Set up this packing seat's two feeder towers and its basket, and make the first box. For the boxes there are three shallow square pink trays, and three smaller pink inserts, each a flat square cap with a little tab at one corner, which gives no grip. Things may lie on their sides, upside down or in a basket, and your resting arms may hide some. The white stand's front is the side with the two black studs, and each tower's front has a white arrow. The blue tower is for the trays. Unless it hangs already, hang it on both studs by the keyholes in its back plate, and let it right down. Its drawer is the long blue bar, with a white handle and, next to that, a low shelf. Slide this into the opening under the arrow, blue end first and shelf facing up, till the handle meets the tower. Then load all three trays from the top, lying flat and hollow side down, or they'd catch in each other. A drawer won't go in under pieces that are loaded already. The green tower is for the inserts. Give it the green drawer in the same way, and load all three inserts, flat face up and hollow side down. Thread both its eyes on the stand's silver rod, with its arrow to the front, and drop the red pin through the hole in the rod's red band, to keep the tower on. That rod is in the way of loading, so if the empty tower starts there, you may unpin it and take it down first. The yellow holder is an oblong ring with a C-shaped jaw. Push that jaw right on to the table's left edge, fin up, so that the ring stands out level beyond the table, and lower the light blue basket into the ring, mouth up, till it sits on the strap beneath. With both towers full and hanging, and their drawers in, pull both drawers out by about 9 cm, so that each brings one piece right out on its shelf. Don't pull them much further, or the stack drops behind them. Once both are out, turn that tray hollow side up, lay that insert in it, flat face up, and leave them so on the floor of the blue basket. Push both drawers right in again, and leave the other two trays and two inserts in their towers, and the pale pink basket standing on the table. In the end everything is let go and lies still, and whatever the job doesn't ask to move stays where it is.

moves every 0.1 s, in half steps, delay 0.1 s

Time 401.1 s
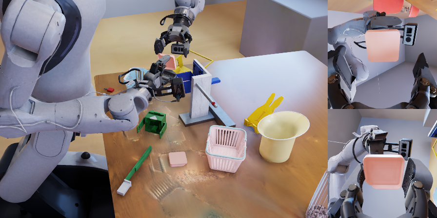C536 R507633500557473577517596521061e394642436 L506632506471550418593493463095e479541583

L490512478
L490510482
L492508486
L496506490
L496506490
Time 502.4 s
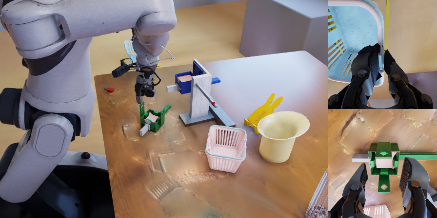C536 R480681512487599507547500588052e495569447 L466685656503600502475499597002e465556610

L498504506
hold
hold
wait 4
R498518500 L498512500488498498499
R494538500 L498526500478498496499
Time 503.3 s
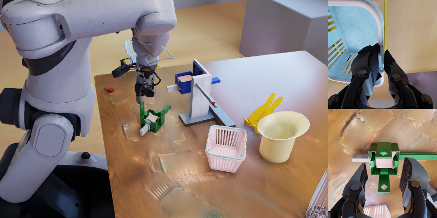C536 R481682512488599507547500588052e495570448 L465686656503600498475502597002e463559612

R490548500 L498532506476498496499
R490546502 L500532506478498496499
R492536502 L500540506488500496499
R492526502e500530498 L498548504e472546519
R496514500e502522492 L500546498e478540514
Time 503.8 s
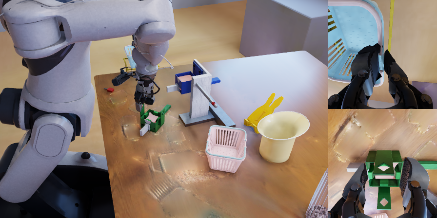C536 R479692513488599506547500588052e494576450 L465696657506599484474517595002e457570618

R496506500 L502538498
L502532498
L498518498
L500514498
L504516500e488514506
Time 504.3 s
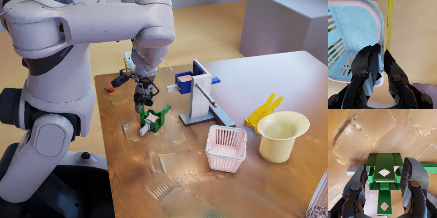C536 R479693513487599507547500588052e495578449 L465702657506599484474517595002e454577619

L502516498e486516506
L500514498
L500510498
L502510500
L504512500
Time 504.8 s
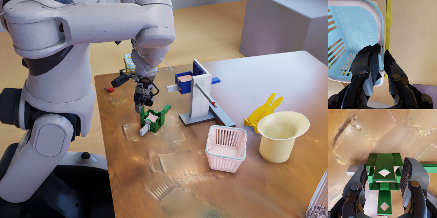C536 R479693513487599507547500588052e495579449 L465705657506599484474517595002e453579620

L504512498
L502506498e490506504
L504502498e490500504
R500500500502500498460
R500500500502500498460
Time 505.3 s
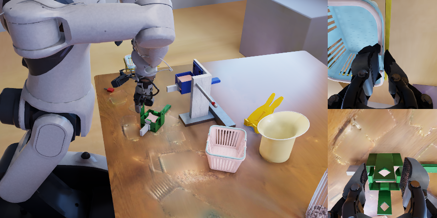C536 R479693513488599507547499588036e495579449 L465707657506599484474517595002e452581620

R498498500500500500471
R498498500500500502482
R498500500500500500482
R498500500500500500482
hold
